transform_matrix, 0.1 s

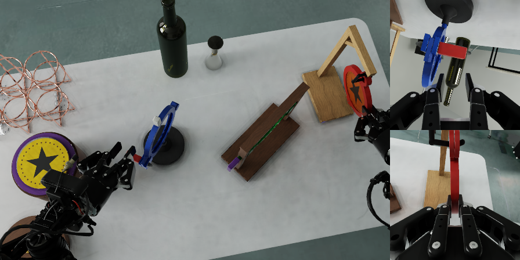R 459 -424 139, 80 -4 -59, 8 -98 18, 13. L 438 161 160, 74 -53 -42, 46 85 -26, 35. Camera 202 34 1011, 29 -4 -96, -14 -99 0
right matrix: 0.590 0.083 0.803 0.459 0.193 -0.980 -0.041 -0.424 0.784 0.179 -0.594 0.139; gripper: 0.013
left matrix: -0.499 0.456 0.737 0.438 0.000 0.850 -0.526 0.161 -0.867 -0.263 -0.424 0.160; gripper: 0.035

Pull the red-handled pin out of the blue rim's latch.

right matrix: 0.597 0.085 0.798 0.459 0.159 -0.987 -0.014 -0.419 0.786 0.135 -0.603 0.139; gripper: 0.000
left matrix: -0.498 0.456 0.738 0.439 0.000 0.851 -0.525 0.161 -0.867 -0.262 -0.423 0.160; gripper: 0.036
